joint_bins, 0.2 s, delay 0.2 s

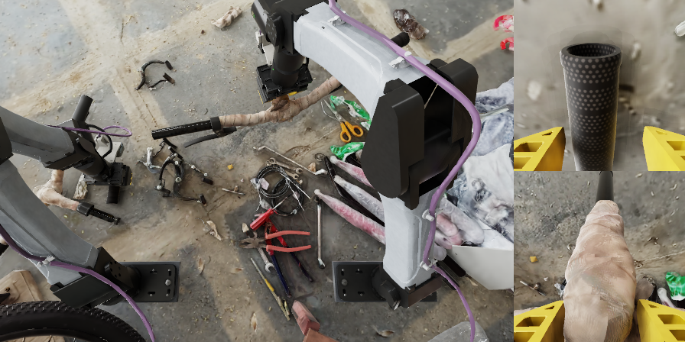R joints 27 133 114 -65 1 9, 421 -55 252, 9 3 -100, 32 -95 0, 43. L joints 27 136 54 -7 -6 27, 263 426 32, -4 11 -99, 0 -99 -11, 48. Camera 84 0 799, 26 0 -97, 0 -100 0

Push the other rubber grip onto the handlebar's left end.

128 128 128 128 128 128 0 129 132 129 131 129 129 129
